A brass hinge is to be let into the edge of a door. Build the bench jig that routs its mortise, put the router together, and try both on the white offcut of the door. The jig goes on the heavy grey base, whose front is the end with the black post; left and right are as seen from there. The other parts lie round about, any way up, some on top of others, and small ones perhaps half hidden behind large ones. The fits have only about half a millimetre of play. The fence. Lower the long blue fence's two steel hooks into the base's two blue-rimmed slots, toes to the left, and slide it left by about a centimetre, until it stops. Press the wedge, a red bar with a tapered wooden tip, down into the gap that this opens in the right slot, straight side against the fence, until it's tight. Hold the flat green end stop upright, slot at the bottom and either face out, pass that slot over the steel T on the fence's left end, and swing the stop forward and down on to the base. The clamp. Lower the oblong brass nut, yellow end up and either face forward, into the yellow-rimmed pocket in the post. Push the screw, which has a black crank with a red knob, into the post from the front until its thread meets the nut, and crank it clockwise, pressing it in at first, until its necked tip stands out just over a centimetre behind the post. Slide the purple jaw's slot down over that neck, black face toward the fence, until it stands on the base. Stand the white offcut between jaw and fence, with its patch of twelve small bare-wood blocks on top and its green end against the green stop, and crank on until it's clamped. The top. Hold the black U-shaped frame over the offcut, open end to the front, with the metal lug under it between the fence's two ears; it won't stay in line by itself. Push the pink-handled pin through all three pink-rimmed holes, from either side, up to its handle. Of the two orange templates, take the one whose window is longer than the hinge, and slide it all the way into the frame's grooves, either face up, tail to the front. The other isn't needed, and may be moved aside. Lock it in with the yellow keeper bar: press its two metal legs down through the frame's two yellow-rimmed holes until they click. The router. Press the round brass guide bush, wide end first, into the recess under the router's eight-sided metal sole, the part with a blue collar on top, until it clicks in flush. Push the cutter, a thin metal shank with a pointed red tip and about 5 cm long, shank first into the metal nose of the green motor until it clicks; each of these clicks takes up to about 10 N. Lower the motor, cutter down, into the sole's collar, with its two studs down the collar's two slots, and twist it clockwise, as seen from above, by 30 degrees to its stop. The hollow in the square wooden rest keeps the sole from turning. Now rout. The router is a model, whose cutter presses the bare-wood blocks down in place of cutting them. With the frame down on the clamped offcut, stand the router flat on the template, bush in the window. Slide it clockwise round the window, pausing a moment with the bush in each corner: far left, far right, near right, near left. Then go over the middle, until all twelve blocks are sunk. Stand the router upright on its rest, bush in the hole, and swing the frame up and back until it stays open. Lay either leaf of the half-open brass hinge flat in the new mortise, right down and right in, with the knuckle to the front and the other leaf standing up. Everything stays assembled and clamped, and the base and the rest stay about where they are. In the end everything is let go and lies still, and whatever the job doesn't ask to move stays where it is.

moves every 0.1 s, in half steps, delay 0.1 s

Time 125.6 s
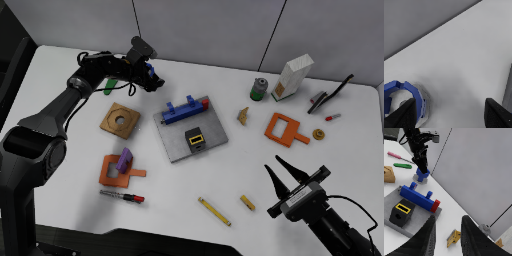C568 R541653294448519583574460555022 L468696374546580539569495428062

L428504532497480507500
L448500527499486504500
L442502526497484505500
L437502525497482505500
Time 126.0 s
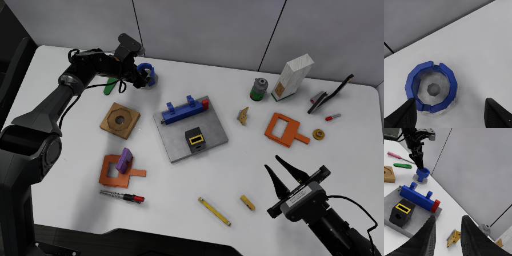C568 R541653294448519583574460555022 L458698378539583541576497435062

L428504528497478507500
L445500523499484504500
L445510523501480504500
L443518524501478504500
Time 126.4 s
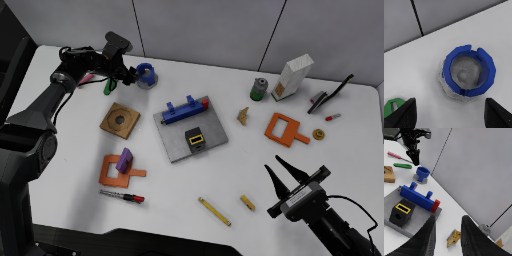C568 R541653294448519583574460555022 L447700380531585542583498444062

L440524526501474504500
L451518524500480502500
L459518521502482502500
L467514520504484501500
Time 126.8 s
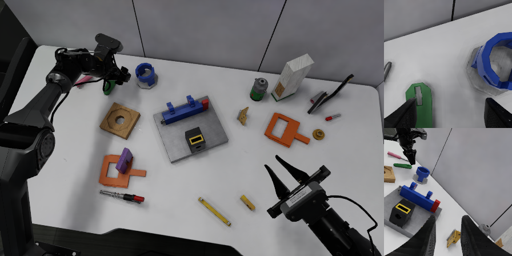C568 R541653294448519583574460555022 L438705382523587543589499454062

L471510521506486499500
L473510519504486499500
L476508516504488499500
L480504515504490501500
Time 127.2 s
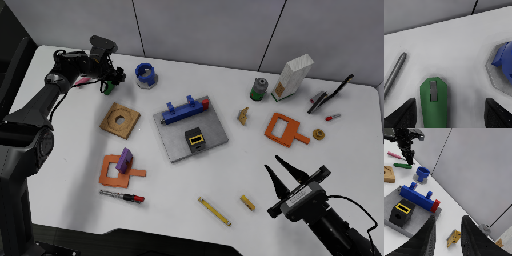C568 R541653294448519583574460555022 L433708383519588544592499461062

L484502515506492501500
L486502514506494499500
L484502515506494499500
L486502514504494499500
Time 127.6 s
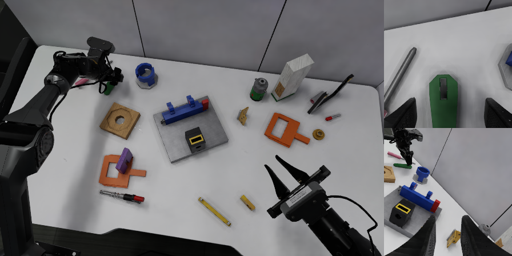C568 R541653294448519583574460555022 L431710384517588545594500465062

L490498514504494499500
L496494511506496499500
L500490512506498499500
L500488512506500499500
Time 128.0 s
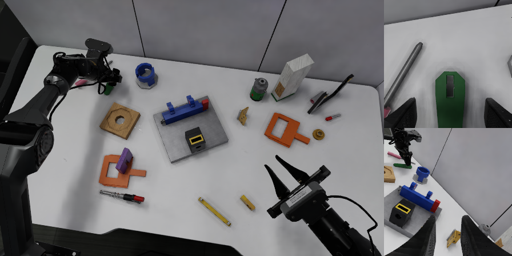C568 R541653294448519583574460555022 L429712384515588544594500467062

L500486512506500499500
L500488512506500499500
L502488510
L501492508
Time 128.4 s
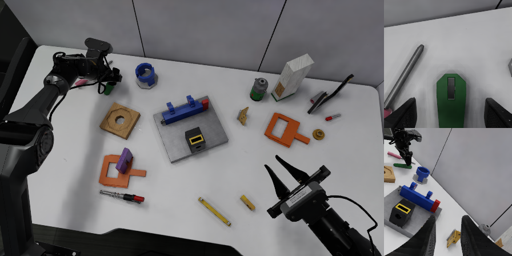C568 R541653294448519583574460555022 L429711385515588546595501467062

L501494504
hold
hold
hold
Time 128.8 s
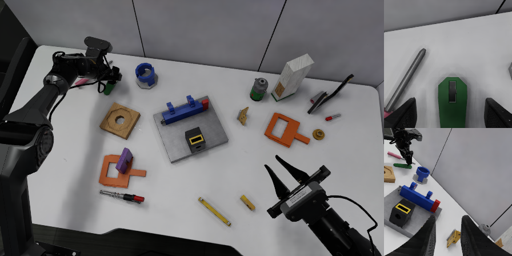C568 R541653294448519583574460555022 L429710386515587547595501468062

L507512507
L511522514
L510524512
L512530508500502498500
L511528506
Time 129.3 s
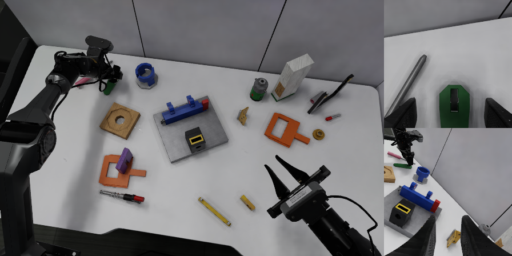C568 R541653294448519583574460555022 L429712388515587548595501468062

L512526508
L512522508
L511516504
L511518504
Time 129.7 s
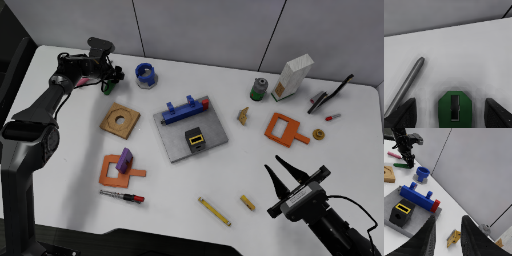C568 R541653294448519583574460555022 L430715390516586548595500468062

L513520504
L512518502
L512518498
L512516496
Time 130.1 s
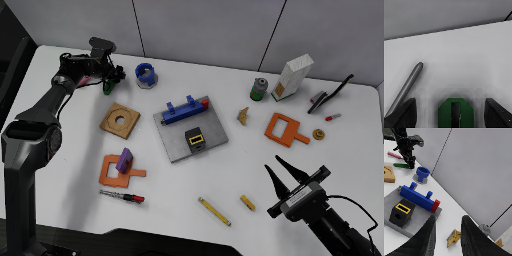C568 R541653294448519583574460555022 L430717391516586549595500468062

L510512496
L509510494
L507510493
L507510493
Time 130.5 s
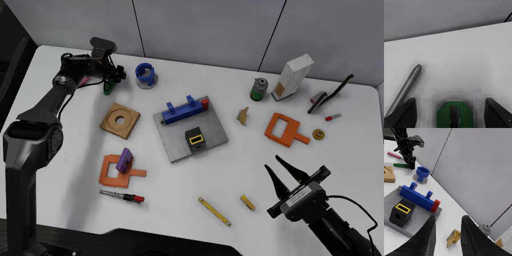C568 R541653294448519583574460555022 L431717392517586549595500467062

L507510493
L507510493
L503508493
L501504496
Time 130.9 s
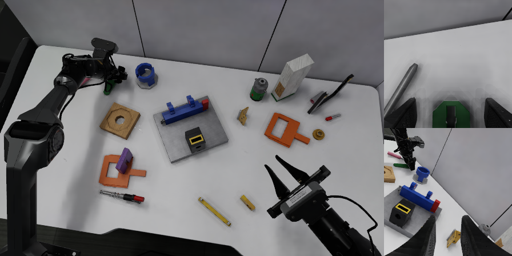C568 R541653294448519583574460555022 L432718391517586548594500467062

hold
hold
hold
L500500500500500500460
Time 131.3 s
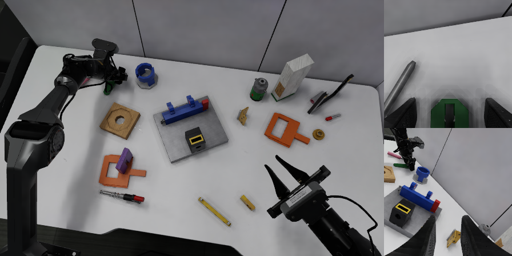C568 R541653294448519583574460555022 L432718391516586547594500467062

L500500500500500500460
L500500500500500500460
L500500500500500500468
L500500500500500500468
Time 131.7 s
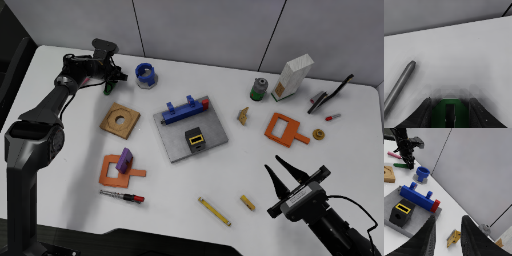C568 R541653294448519583574460555022 L432718391516586547594500467033

L500500500500500500468
hold
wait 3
R488490522498504514511 L502476498
R477478546497508529511 L502452498500498498490
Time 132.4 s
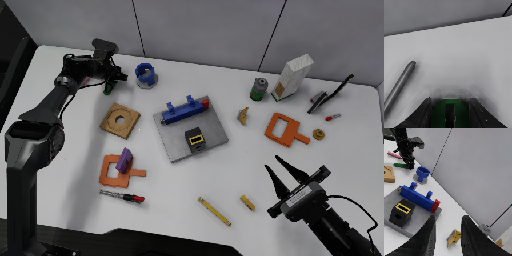C568 R541653294448519584574461555024 L432718391516587547594500467033

R468478560491512540505 L510446486496486488490
R465478567487514543500 L517440481492474479490
R458490562483514541500 L522450474489464473490
R451500557478514540500 L525464465485462470490
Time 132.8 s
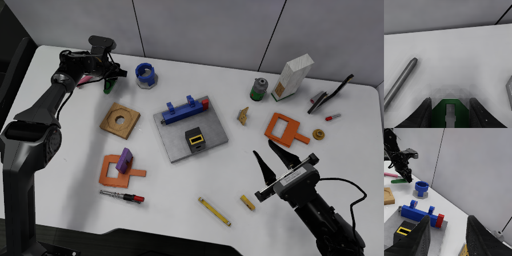C568 R535652303450514585583481552032 L433712389517587546597494475033

R443510548476512539500 L526472461483460468490
R440518543474510537500 L526474461483460470490
R435526533471510533500 L524472461483460470490
R427532526469508532500 L524470461483460470490
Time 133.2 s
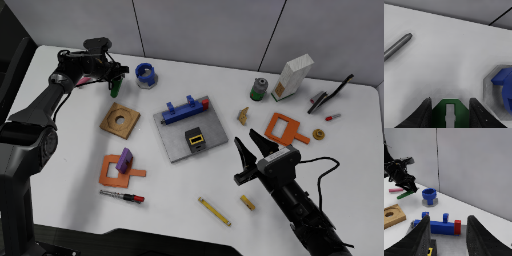C568 R526656310453517586588507547032 L437709382521589541598478499033

R450520517477506520500 L518476473488472480490
R449522513477506520500 L516476473489472482490
R441526510475504520500 L517476469488472480490
R446522507481504517500 L516480473489476482490
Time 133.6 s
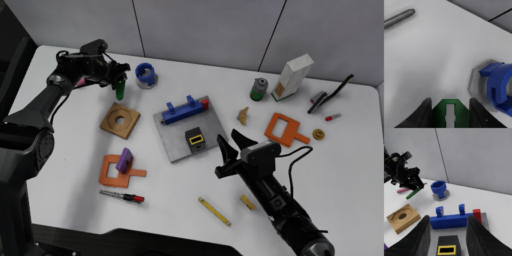C568 R516662312454525585588526540032 L439707378523589538593468518033

R447518525483508519500 L515478471489474482490
R443512544486512523500 L517478469486472480490
R449506545489510520500 L515480471489474482490
R449508549489512520500 L523476470489472482490
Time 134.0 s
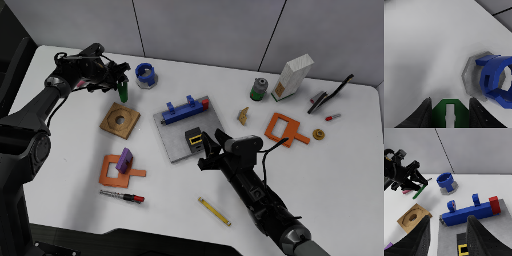C568 R508667316455530584586541531032 L441705373526590536586462534033

R447510556489514520500 L531474466487470482490
R449508549491512518500 L532474470489474484490
R453512544491512518500 L545470468487472482490
R450516541491512518500 L558466462486470480490
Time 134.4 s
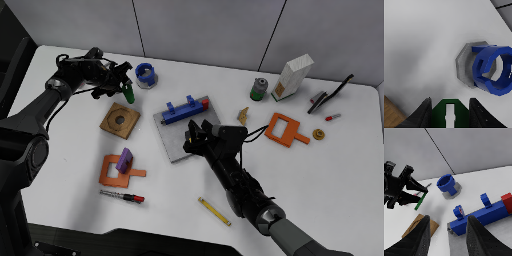C568 R501671325459532585583553520032 L446702368528590534576458549033

R459512531494510513500 L553470465487474484490
R473502519497504507500 L558470460487472484490
R485492509 L560468457485470482490
R488488504 L548472461487474486490
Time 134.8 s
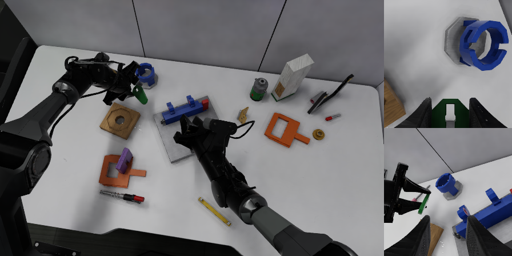C568 R496675329462534586580559511032 L456698363531590531563456564033

R490488502 L550470459487472486490
R490488502 L553468453485470484490
R492488501 L544472460487474486490
R494492501 L547472456486472486490
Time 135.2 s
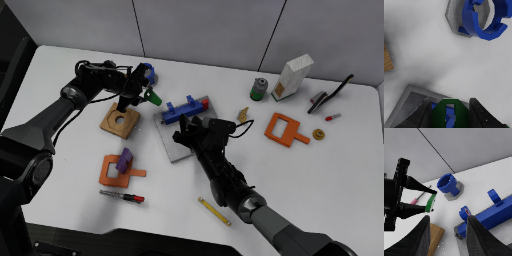C568 R495674329462534586580559512032 L465694356533589530548457577033

R496494501 L549470451484470487490
L539474457486474488490
L539474453486474488490
L537476453486476488490
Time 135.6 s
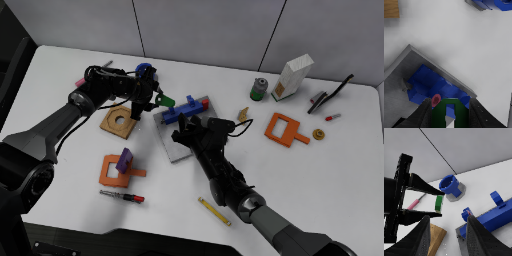C568 R495673329461533586580559513032 L474690350535589528532461586033

L535476454486476488490
L523482468490484491490
L516484473493486493490
L512486476493488495490
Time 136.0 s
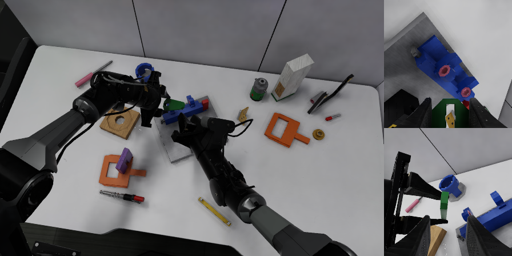C568 R495673329461533586580559513032 L480687344537589526519465592033

L514486473493488495490
L512486476493490495490
L510488478495490497490
L507488481495492497490
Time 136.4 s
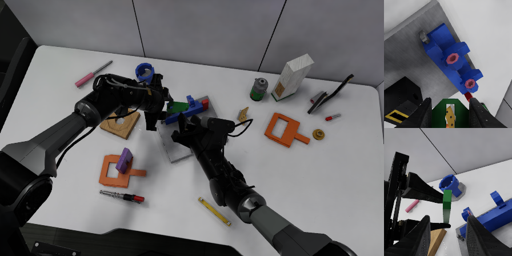C568 R495673329461533586580559513032 L482686341538589525512468594033

L507488481495492497490
L507488483495494497490
L506490485496494499490
L502492488
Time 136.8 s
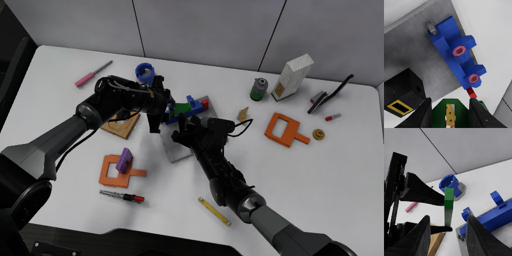C568 R495673329461533586580559513032 L484685338538589524507471595033

L499492492
L497492496
L497492496
L497492496
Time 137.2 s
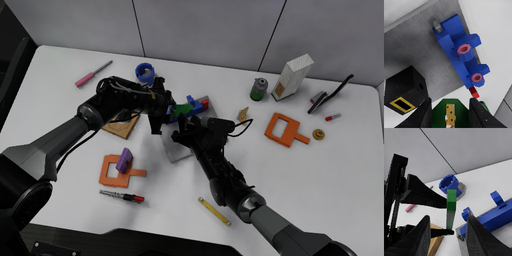C568 R495673329461533586580559513032 L484685338538589524506472596033

L497494496
L497498496
hold
hold
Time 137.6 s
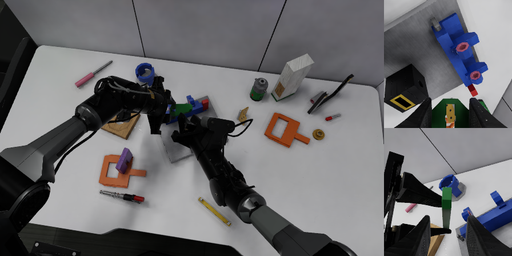C568 R495673329461533586580559513032 L484684337538589524506471596033

hold
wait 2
R496502513502500502500
R491504522
R493506521
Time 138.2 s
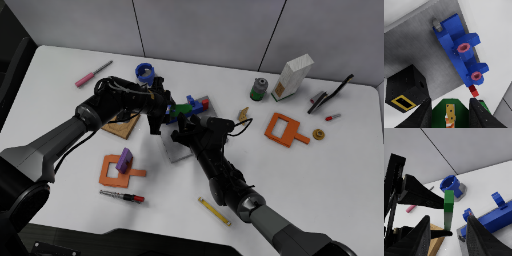C568 R494673330461532586580559514032 L484684337538589524506472596033

R495510521
R495512521
R496512523500502502500
R497514521
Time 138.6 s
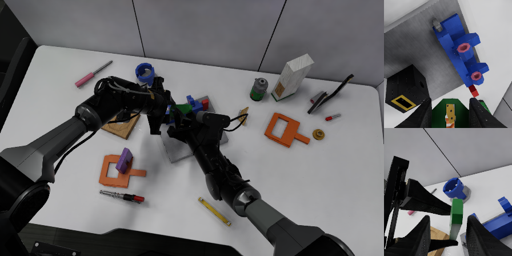C568 R492673333460531586579559516032 L484684337538589524506472596033

R499516518
R501514520
R503512518
R504510513
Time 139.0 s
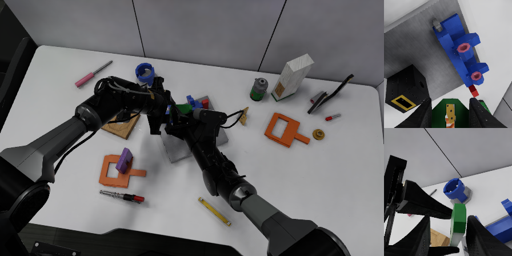C568 R490674335460531586579559516032 L484684337538589524506472596033

R506510511
R506510509
R507510507
R507510505
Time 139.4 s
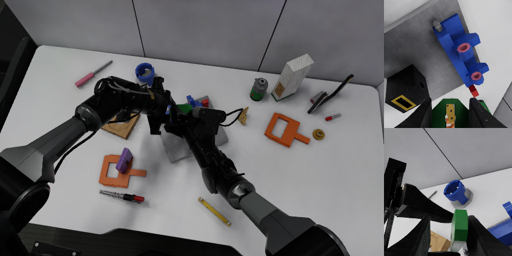C568 R490674337460530586579559516032 L484684337538589524506472596033

R509512505
R509512505
R507510503
R504506501
hold
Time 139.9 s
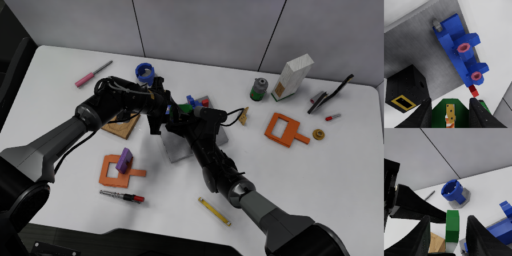C568 R491675337460531586579559515032 L484684337538589524506472596033

R500500500500500500468
R500500500500500500468
R500500500500500500483
R500500500500498500494
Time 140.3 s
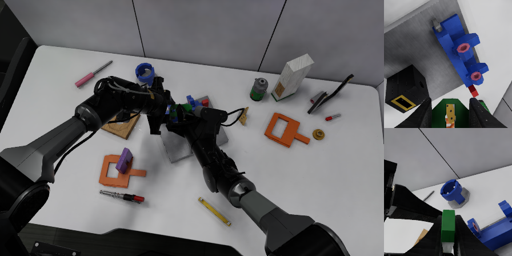C568 R491675337461531586579560514007 L484684337538589524506472596033

R500500500500498500494
R500500500500500500494
hold
hold
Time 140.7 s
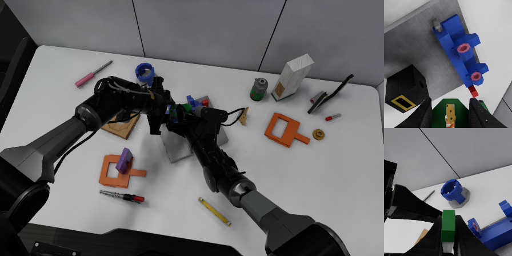C568 R491675337460531586579560515007 L484684337538589524505472596033

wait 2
L500500500502502500514
L500500500502500500513
L500500500500500500511
hold
L503496504
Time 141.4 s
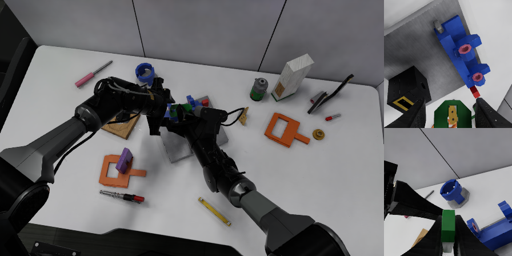C568 R491675337460531586580559515007 L484684337538589524506472596045

L503498504
L491478497
L483460493
L471446485501500496500
L464442478501500494500
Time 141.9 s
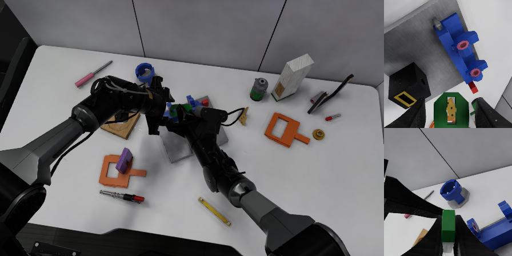C568 R491675337460531586579559515007 L483680336539589525506471595045

R473508496497490494494 L452448468502502489500
R446518495492480489494 L446454456503506483500
R430524496491474485494 L446460454505508481500
R428528492491472481494 L446460456513506480500
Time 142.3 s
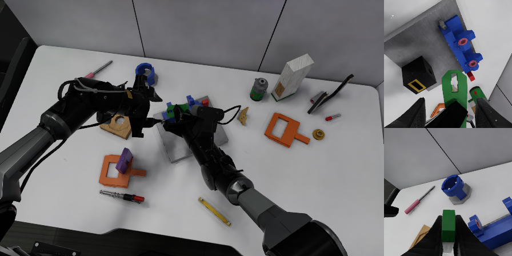C568 R487677338457535584580558517007 L475671330545586526506468595045

R431530489490474479494 L446460456517504479500
R436532491490474477494 L444460455521502478500
R456522491493482483494 L463472472515500483500
R462524492495484481494 L460478470518496485500
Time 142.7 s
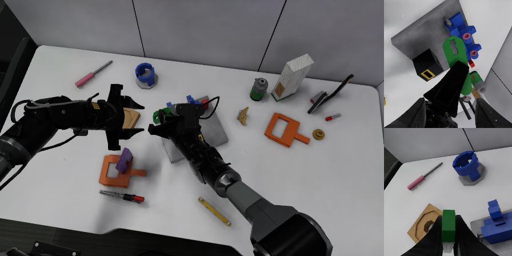C568 R477683337450544575582551525007 L466664322555578531505460591045

R463526494496482476494 L451482464522494486500
R457530495495480472494 L440482455526494485500
R461534496494480466494 L436486456528490485500
R465536498496484464494 L435492454530486487500
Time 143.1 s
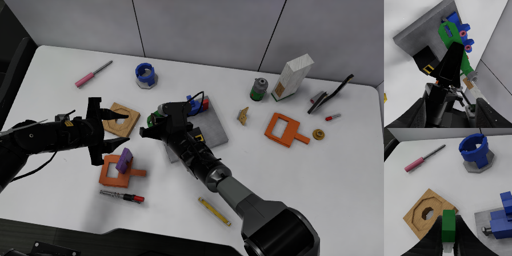C568 R471687336450553569585542530007 L458661315560569541500449586045

R474532500496486466494 L440498459529484491500
R481532505500490462494 L462500478519488495500
R488532512503492455494 L481498495510494496500
R499530520506498450494 L492498503
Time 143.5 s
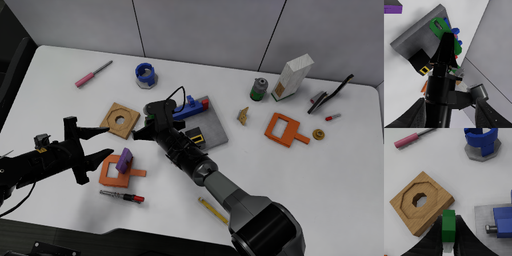C568 R467693337456563564590526536007 L450660308560560553493438578045

R508524525510500452494 L497500505
R512514522508502464494
R515508516507502479494
R516506511504502489494
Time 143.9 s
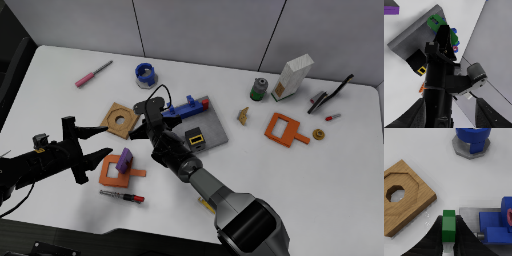C568 R468698340471570566593504537007 L449660308560559554492437577045

R516506510503500493494
R518506509
R518508509
R520510509
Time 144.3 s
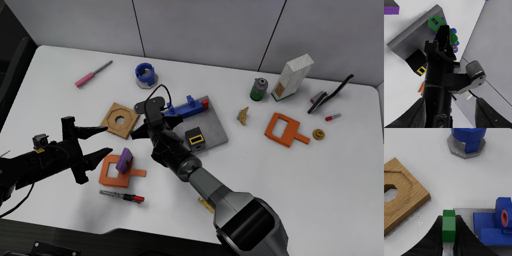C568 R469699341473570566593501537007 L449660308560559554491437577045

R517510507
R513508504
R507506503
R504504501
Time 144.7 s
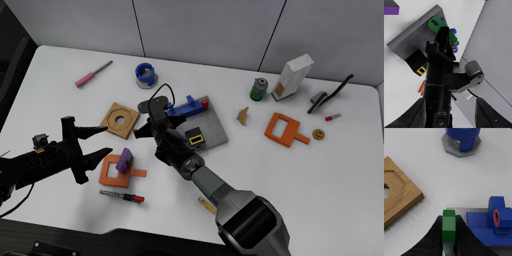C568 R471700342473570567593501537008 L449660308560559554491437577045

R504502501
R504500501
R504500501
R504500501
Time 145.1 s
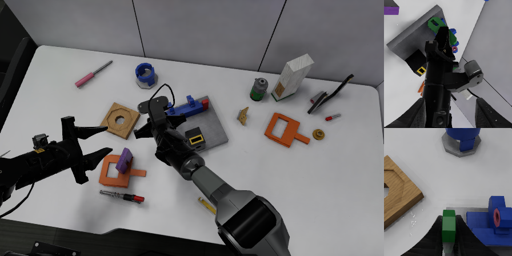C568 R471700342473570567593501537008 L449660308560559554491437577045

hold
hold
hold
hold
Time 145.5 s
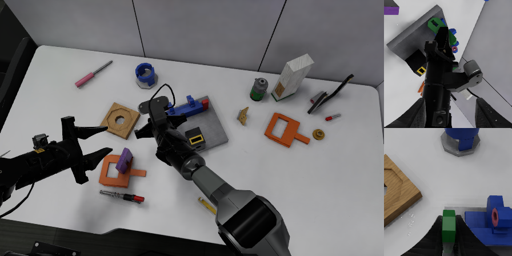C568 R471700342474570567593500537008 L449660308560559554491437577045

hold
R504500501500502498494
R508502501
R506502501
R506502501
R504498501
hold
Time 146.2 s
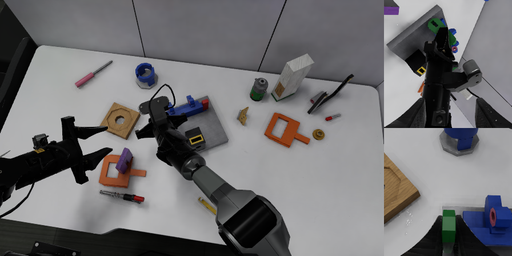C568 R472701343474570567593499538008 L449660308560559554491437577045

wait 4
R504498501
R504496501
R505496503
R507496503
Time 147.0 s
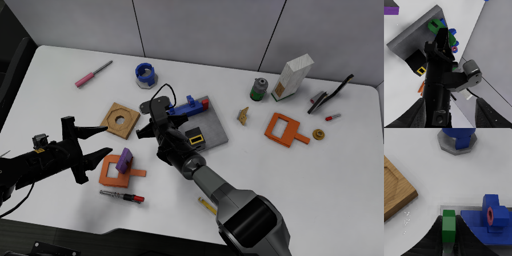C568 R472701343475570567593499537008 L449660308560559554491437577045

R509496505
R511496506
R513498506
R513498504
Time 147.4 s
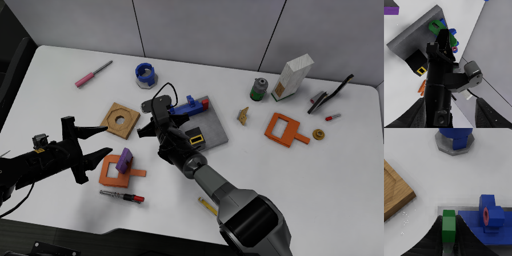C568 R474701343475570567593499536008 L449660308560559554491437577045

R511498504
R509498503
R504498501
hold
